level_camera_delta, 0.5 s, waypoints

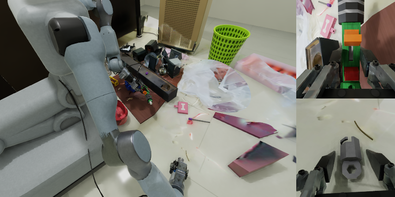R 189 888 293, 31 62 72, 92 0 -40, 55. L -15 760 760, 72 66 -24, -70 65 -31, 26. Camera 893, 0 74 68, 100 0 0

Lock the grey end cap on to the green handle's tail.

R500500501500500500445 L500500500500500500474
